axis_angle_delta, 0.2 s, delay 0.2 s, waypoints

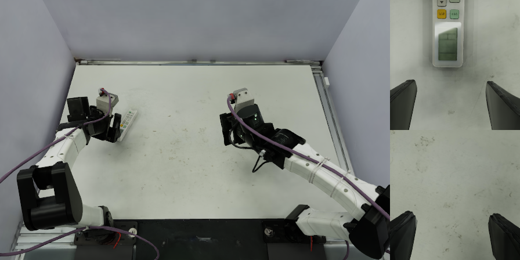R 290 -113 195, 77 27 -59, 33 -94 1, 60. L 343 324 92, 62 -23 -75, -35 -94 0, 62. Camera -159 13 945, 51 0 -86, -1 -100 -1

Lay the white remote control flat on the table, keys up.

right position: 0.0 0.0 -0.1; rotation: 0.99 0.14 -0.05 0.2
left position: -0.2 0.1 2.6; rotation: -0.65 -0.76 -0.05 2.6; gripper: 6.2
